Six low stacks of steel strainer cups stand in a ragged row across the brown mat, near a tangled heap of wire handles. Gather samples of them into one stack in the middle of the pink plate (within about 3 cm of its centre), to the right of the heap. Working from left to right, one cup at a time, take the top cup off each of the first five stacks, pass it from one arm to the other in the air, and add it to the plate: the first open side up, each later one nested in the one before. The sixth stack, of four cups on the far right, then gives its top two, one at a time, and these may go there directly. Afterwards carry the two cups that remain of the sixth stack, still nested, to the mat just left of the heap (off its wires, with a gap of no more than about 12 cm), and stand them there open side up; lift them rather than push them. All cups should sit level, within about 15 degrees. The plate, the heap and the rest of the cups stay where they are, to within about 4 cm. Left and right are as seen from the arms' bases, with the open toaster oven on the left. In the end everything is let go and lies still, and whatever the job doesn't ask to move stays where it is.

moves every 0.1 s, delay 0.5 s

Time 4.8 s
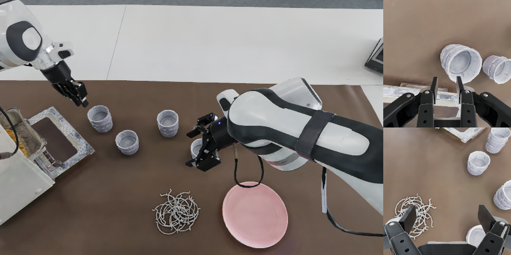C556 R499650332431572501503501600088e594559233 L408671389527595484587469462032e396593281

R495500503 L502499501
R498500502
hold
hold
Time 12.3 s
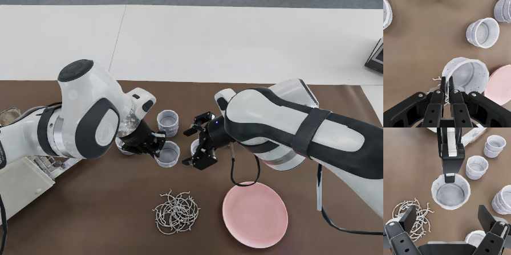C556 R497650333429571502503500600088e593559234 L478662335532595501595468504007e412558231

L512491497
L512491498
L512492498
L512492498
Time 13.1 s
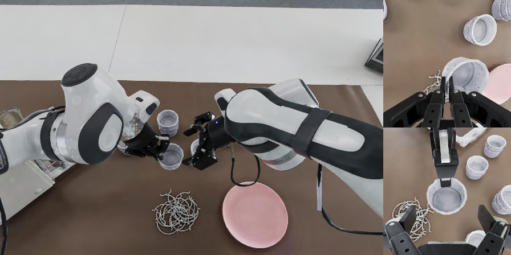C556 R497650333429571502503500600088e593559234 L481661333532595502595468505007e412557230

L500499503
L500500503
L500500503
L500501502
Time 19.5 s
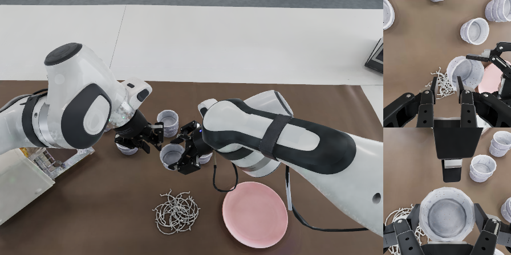C556 R488660332429571501504502600077e588562240 L476652335533594500594467502032e410557228

R549504471503499500490 L476510527499509500500
R550505470 L476510527499509500500
R550505469 L475509528499509500500
R549505470 L476508528500509499500
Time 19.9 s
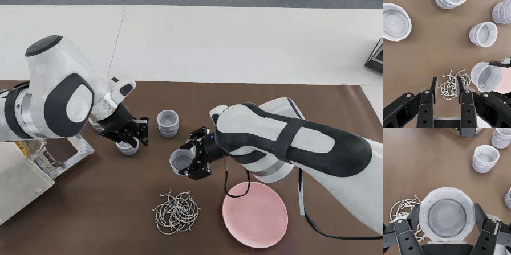C556 R496662329429571501505503600077e591560237 L467653339533594499594467497032e409557230

R549504470 L475508528500509499500
R549504471502498501490 L475509528500509499500
R548503471502498501490 L475509527500509499500
R548504471503499501490 L475509528500509500500
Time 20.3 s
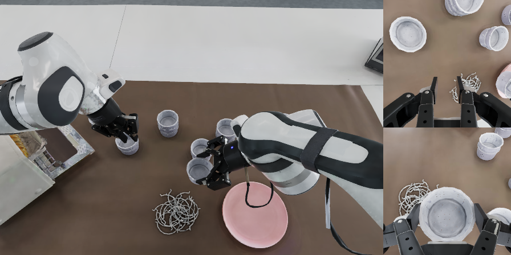C556 R509665323429571502505502600077e596557230 L458657345532595497594468492032e408558236

R548504471503499501490 L474509528500509500500
R547504471503499501490 L475509528500509499500
R545508471503499501490 L477514527499510499500
R544513472503498501490 L478519527499510499500
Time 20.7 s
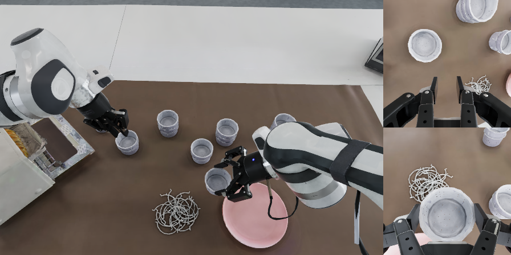C556 R522667316430571501504503600077e601556223 L449660352532594495594467488032e407561242

R542516473503498501490 L481521525500510499500
R533521478503498500490 L489522521500510499500
R523523484503498500490 L496520515500509499500
R515522488503499500490 L500517511500508499500
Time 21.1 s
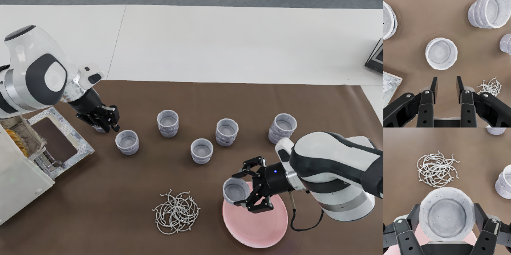C556 R534670309429570502505503600077e605555216 L441663358532595494593467483032e406563249

R510521493 L502513509501507500500
R510521496 L502510509501507500500
R509518499 L502506509502506500500
R508519501 L503505509502505499500
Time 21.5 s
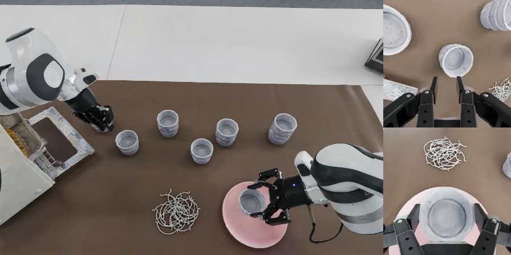C556 R545676303429570502504502600077e607554213 L435671363532594491592467477032e405567256

R507518503 L504504509502505499500
R507519503 L505505509502505499500
R507519503 L506506509502505499500
R506519503 L506506509502504499500
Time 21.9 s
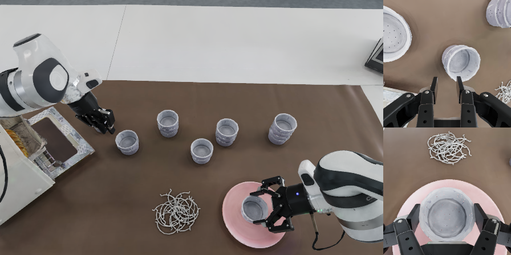C556 R547680300428569502504502600077e607554213 L434675364531594488591467474032e405569259

R506517504 L506505510502504499500
R505514504 L506503510503504499500
R505511504 L506502511503504499500
R505509505 L506501510503504499500
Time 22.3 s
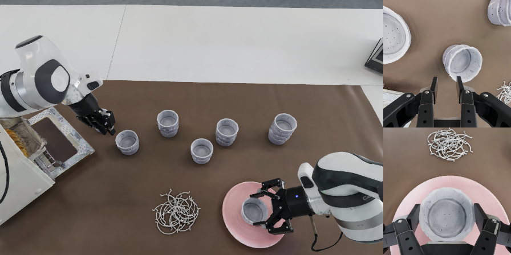C556 R547683300428569502504502600077e607554216 L434677363531594488590467473032e405570260

R505508505 L505500510503503499500
R505508505 L505500510503503499500
R503507504 L505500510503503499500
R502505503 L505500508502503500500
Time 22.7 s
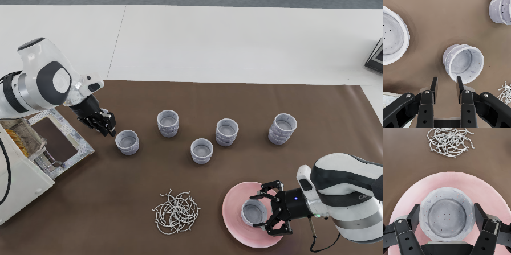C556 R548686299428569502504502600077e606555218 L435678363531594487590466473032e405571260

R500503503 L503501506
R499501502 L501501504
hold
hold
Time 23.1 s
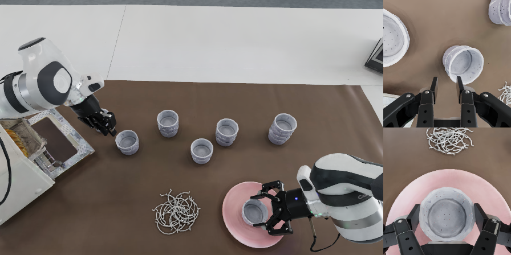C556 R549687300428570503504500600077e606555219 L435678364531594488590467472032e405571261

hold
L500499499
L500499498
L500499498
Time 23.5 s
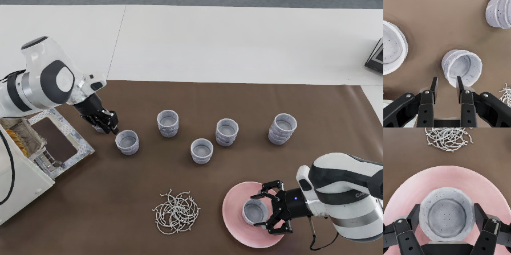C556 R549688301429570503504500600077e605555220 L436679366531594488589467469032e405572262

L500499498
L500499498
L500499498
L499499498
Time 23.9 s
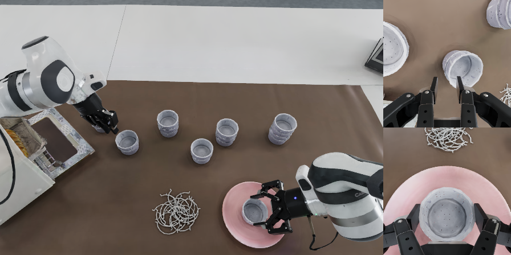C556 R549688301429570503504500600077e605555220 L436679366531594488589467469032e405572262

L499499498
L499499498
L499499498
L499499498
L499499498
L499499498
R502503500 L501505498
R504507501 L503510497
R504507501 L505518496
R504507500 L508525496
R503507500 L509527498
R502507499 L509527500
R501506499 L507520501
R501506499 L505514503
